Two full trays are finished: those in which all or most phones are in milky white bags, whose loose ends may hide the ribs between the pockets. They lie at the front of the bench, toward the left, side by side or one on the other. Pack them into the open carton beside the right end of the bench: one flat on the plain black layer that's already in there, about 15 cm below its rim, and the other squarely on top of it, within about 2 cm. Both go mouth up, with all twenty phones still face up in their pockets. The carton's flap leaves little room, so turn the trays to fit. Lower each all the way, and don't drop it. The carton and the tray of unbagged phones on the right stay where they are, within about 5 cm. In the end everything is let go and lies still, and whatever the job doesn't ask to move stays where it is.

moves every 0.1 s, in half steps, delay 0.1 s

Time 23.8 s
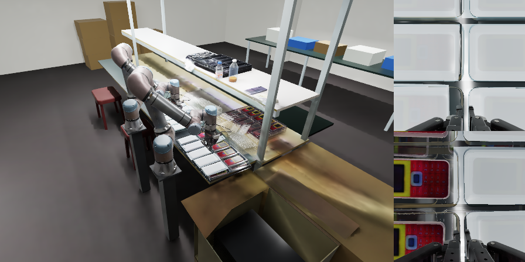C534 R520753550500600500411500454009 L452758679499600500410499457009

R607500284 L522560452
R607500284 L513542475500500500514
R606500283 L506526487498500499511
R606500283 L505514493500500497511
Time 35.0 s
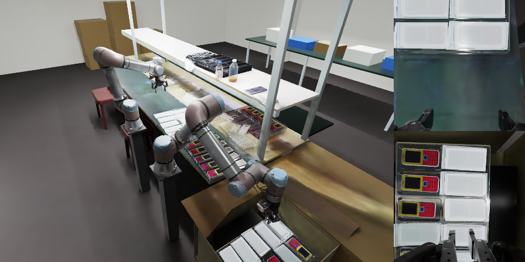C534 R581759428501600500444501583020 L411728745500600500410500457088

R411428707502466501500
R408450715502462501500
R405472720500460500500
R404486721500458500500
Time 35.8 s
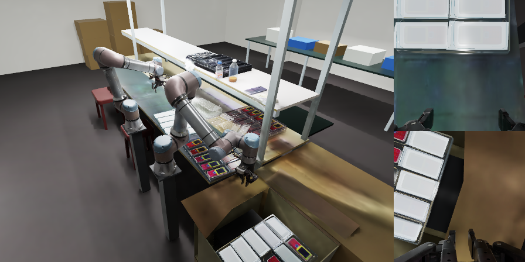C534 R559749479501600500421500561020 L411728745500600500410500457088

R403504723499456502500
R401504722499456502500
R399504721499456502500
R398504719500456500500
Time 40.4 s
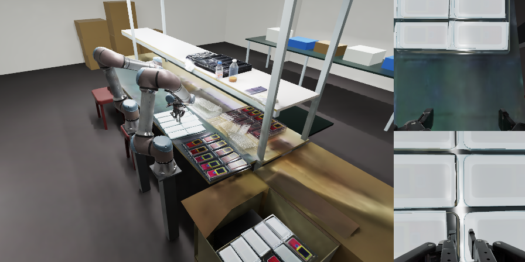C534 R455763673500600500410499457020 L411728745500600500410500457088

R500508500
R498508499
R498510499
R498510499
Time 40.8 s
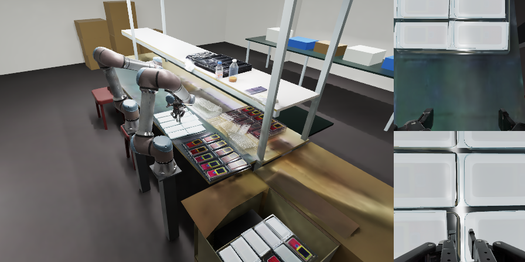C534 R455764673500600500410500457020 L411728745500600500410500457088

R498510499
R498510499
R498510499
R500510500
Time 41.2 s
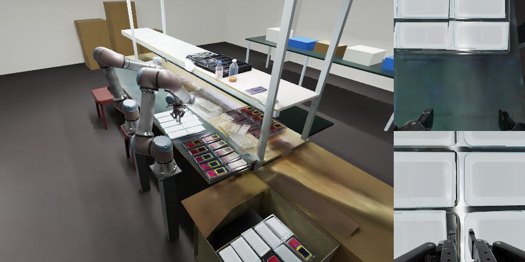C534 R455765673500600500410500457020 L411728745500600500410500457088

R500510500
R500510500
R498510499
R498510499
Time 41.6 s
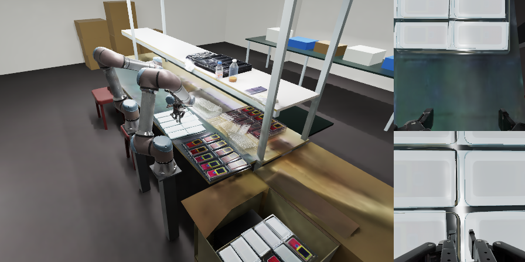C534 R455766673500600500410500457020 L411728745500600500410500457088

R498508499
R500506497
R500504497
hold
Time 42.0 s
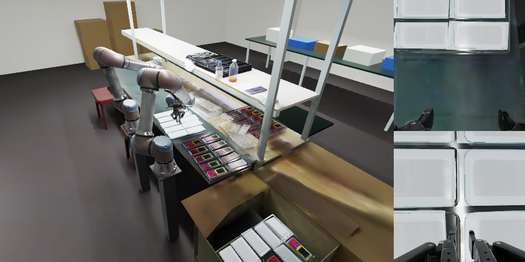C534 R455767673500600500410500457020 L411728745500600500410500457088

hold
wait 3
R502500501500500500480
R502498501500500500480
R502498501500500500480
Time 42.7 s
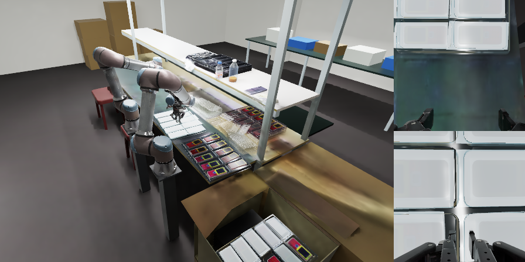C534 R455767673499600500410499457020 L411728745500600500410500457088

hold
R500480500500500500492
R499462502500500500491
R512432477501500498491
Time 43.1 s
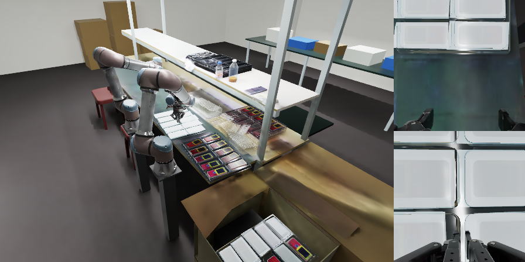C534 R454767672499600499409499457009 L411728745500600500410500457088

R527404455
R553408405
R573426360
R587450326
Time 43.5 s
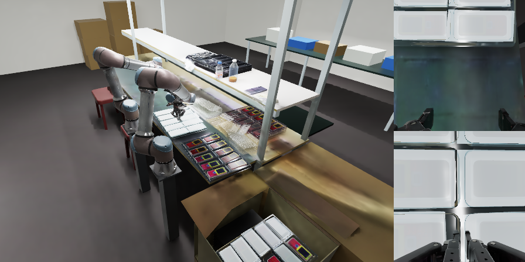C534 R458757665500600500409499458009 L411728745500600500410500457088

R596470306
R601482297
R604490292
R604494289
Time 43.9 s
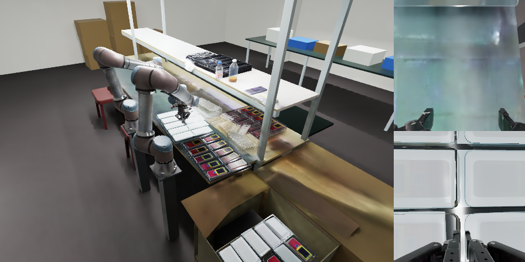C534 R470754642500600499409499458009 L411728745500600500410500457088

R604496289
R602496288
R602496288
R602498288
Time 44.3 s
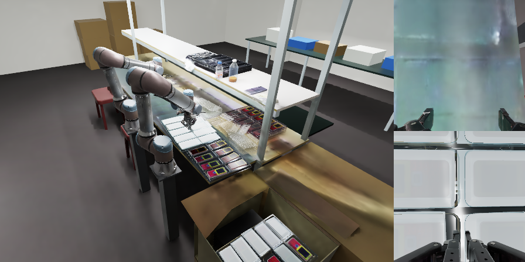C534 R483753616500600500409499458009 L411728745500600500410500457088

R603498286
R603500286
R603498286
R603498286
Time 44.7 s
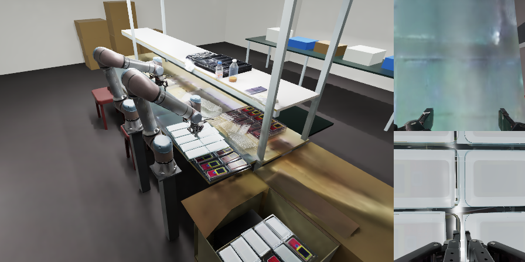C534 R496753590500600500409500458009 L411728745500600500410500457088

R602498285
R602498285
R602498285
R602498285
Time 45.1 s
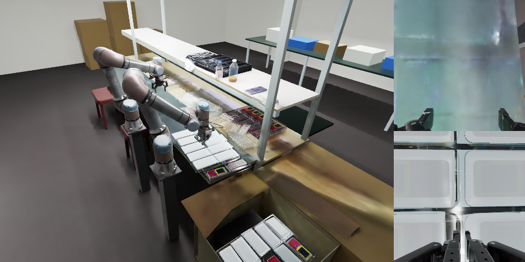C534 R509753565500600500409500458009 L411728745500600500410500457088

R602498285
R603498283
R606498283
R608496282
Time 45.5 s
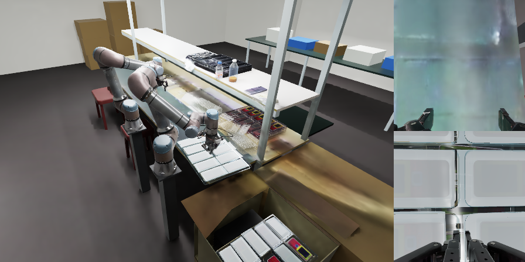C534 R521753539499600500409500458009 L411728745500600500410500457088

R608498282
R608496282
R608498282
R609498281498514499491
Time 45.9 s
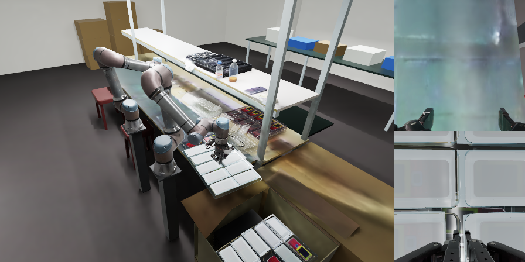C534 R534753514499600501409500458009 L411728745500600500410500457088

R609498281498528499491
R610498284498554499491
R608498287498576499491
R605498290498594499491
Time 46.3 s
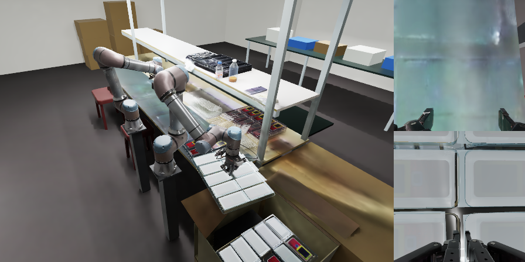C534 R547753488500600501404500471009 L411728745500600500410500457088

R603498293500604500491
R605498295500610500491
R603498296500612500491
R605498297500614500491
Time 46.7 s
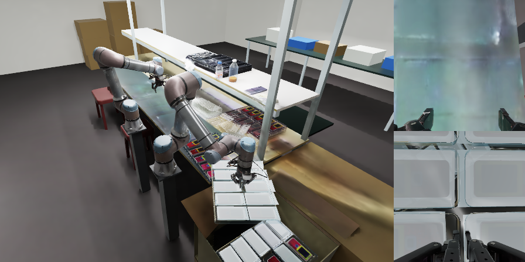C534 R560754464500600501401499514009 L411728745500600500410500457088

R605498297498614499491
R605498297498614499491
R605498297498614499491
R605512297498602499491
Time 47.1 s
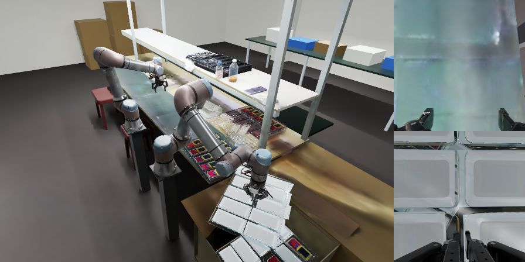C534 R572754440500600501419499558009 L411728745500600500410500457088

R604526299500590500491
R591554324500564500491
R577578351500542500491
R555604395498524499491
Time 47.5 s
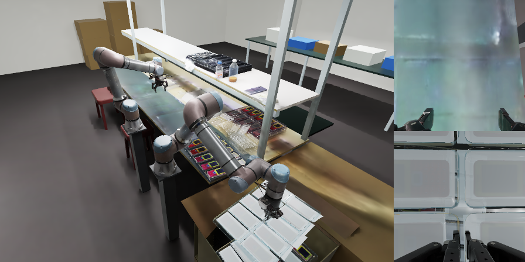C534 R584758418500600501443499582009 L411728745500600500410500457088

R534624431498512499491
R522636459498506499491
R512644477
R506648487
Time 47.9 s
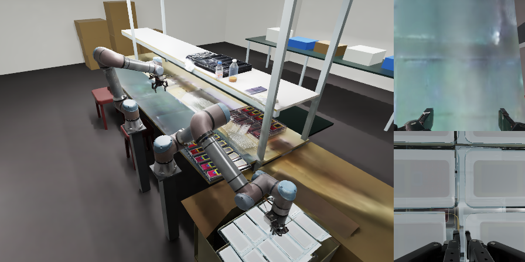C534 R588774410500600501447499585009 L411728745500600500410500457088

R504650491
R501652496
R501652496
R500646497
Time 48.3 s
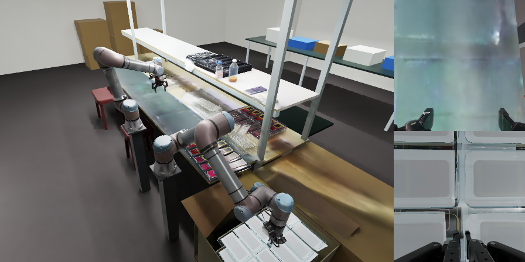C534 R588793409500600501447499585009 L411728745500600500410500457088

R501642498
R501616498
R502592497
R503558495
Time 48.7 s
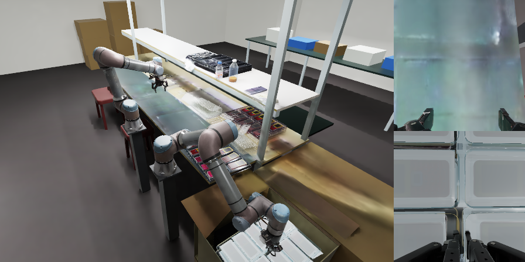C534 R588809410500600501447499585009 L411728745500600500410500457088

R503532495
R503514495
R503504495
R503498495
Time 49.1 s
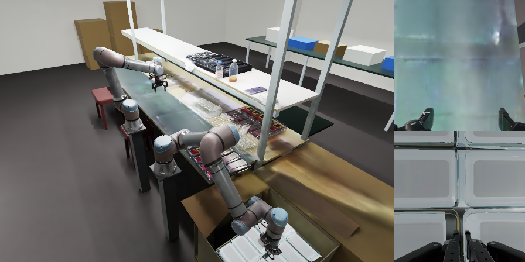C534 R588814410500600501447499585009 L411728745500600500410500457088

R502496497
R502496497
R501496498
hold
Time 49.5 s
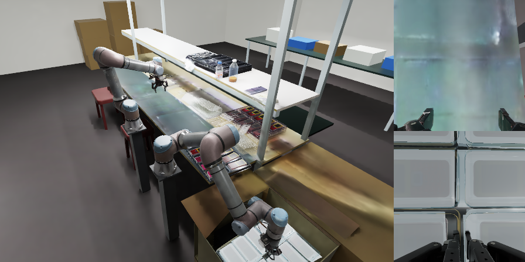C534 R589814409500600500448500585009 L411728745500600500410500457088

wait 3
R499500502
R500502500
R500504500
R500506500
R500508500
R500510500
R500512500
R499514502
R499514502
R500514500
R500514500
R499514502
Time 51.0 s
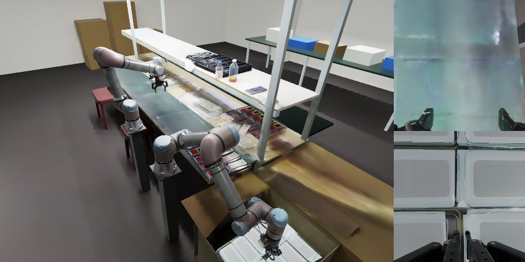C534 R589815409500600500448500585009 L411728745500600500410500457088

R499514502
R499514502
R499514502
R499516502
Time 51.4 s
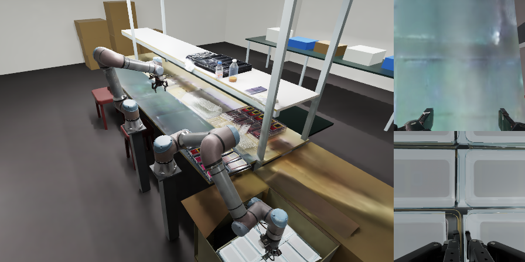C534 R589815409500600500448500585009 L411728745500600500410500457088

R500500500
hold
R499498502
R498498503
R497498505
R497500505
R497500505
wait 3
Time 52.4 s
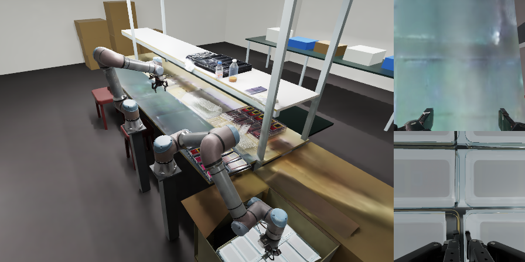C534 R588815409500600501448500585009 L411728745500600500410500457088

hold
hold
hold
R501500498500500500514
R501500498500500500511
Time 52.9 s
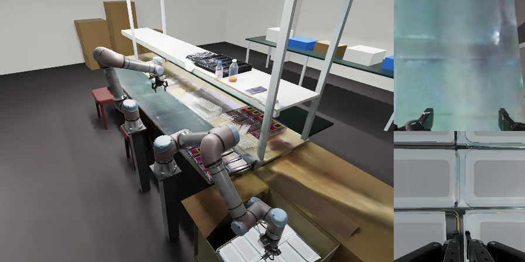C534 R588815410500600500448500585009 L411728745500600500410500457088

R501500498500500500511
R501500498500500500511
R500486500500500500505
R498472503
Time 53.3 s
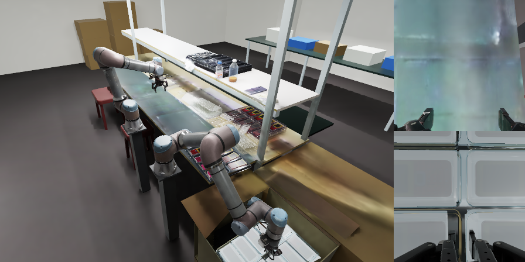C534 R589814409501600500448500585020 L411728745500600500410500457088

R498434503502500501540
R497402505502500501540
R497364505502500501540
R497334505500500500540
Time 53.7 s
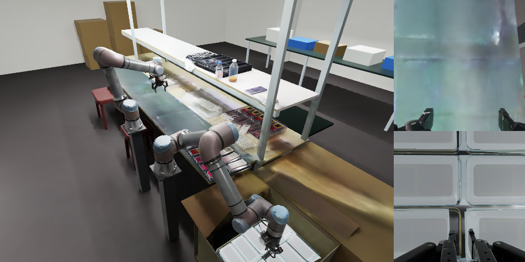C534 R589806409500600500448500585034 L411728745500600500410500457088

R497314505500500500540
R497304505500500500538
R497308505502500501527
R497314505502500501528
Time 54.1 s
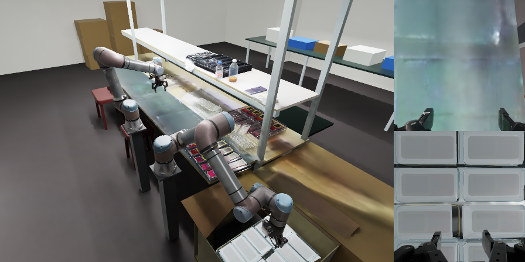C534 R589783409501600500448500585070 L411728745500600500410500457088

R498342503502500501517
R498370503
R498412503
R498446503
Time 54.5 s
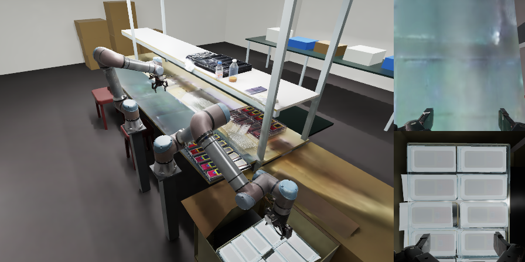C534 R589764409500600500448500585087 L411728745500600500410500457088

R498472503
R499488502
hold
hold
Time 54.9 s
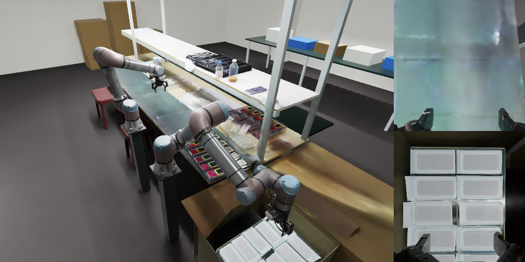C534 R588760409500600500448500585087 L411728745500600500410500457088

R500506500
R500506500
R500506500
R500506500
R500506500
R499506502
R499504502
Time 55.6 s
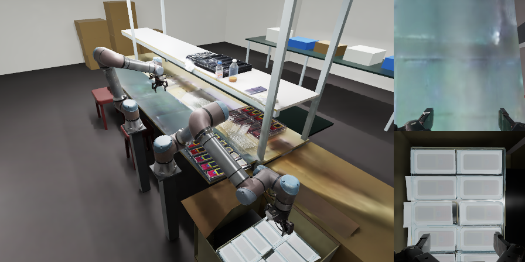C534 R588761409500600500448500585087 L411728745500600500410500457088

hold
hold
hold
hold
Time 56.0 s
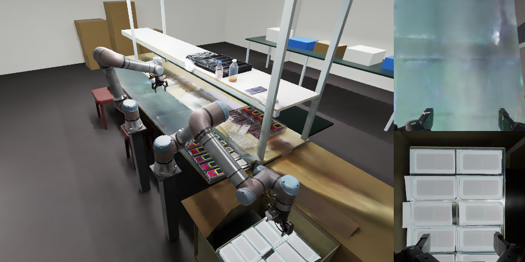C534 R588761409500600501448500585087 L411728745500600500410500457088

hold
hold
hold
hold
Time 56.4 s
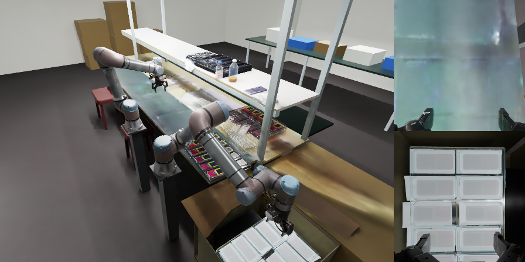C534 R588761409500600501448499585087 L411728745500600500410500457088

hold
hold
hold
hold
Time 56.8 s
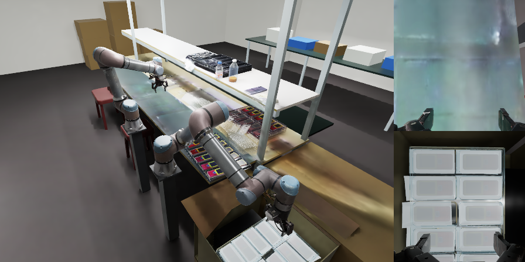C534 R588761410500600501448499585087 L411728745500600500410500457088

hold
hold
hold
hold
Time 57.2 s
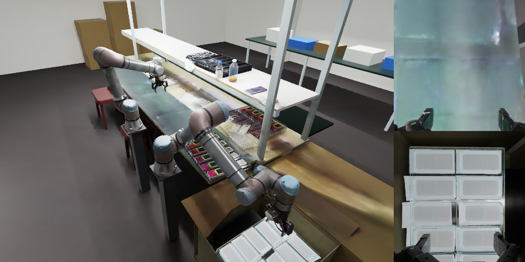C534 R588761410500600501448499585087 L411728745500600500410500457088

done
